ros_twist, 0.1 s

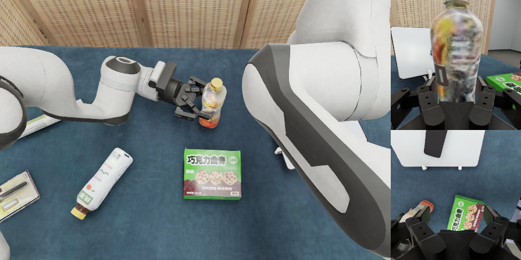R 439 -168 305, 0 0 -100, -95 -30 0, 81. L 544 -26 99, -26 -96 -10, -97 26 3, 58. Camera 147 -8 863, 38 3 -92, 8 -100 1

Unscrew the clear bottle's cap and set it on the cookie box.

right_twist: {linear: {x: 0.140, y: 0.193, z: -0.001}, angular: {x: 0.01, y: 0.00, z: 1.31}}
right_gripper: {position: 0.081}
left_twist: {linear: {x: 0.001, y: -0.001, z: -0.030}, angular: {x: -0.01, y: 0.05, z: 0.01}}
left_gripper: {position: 0.018}
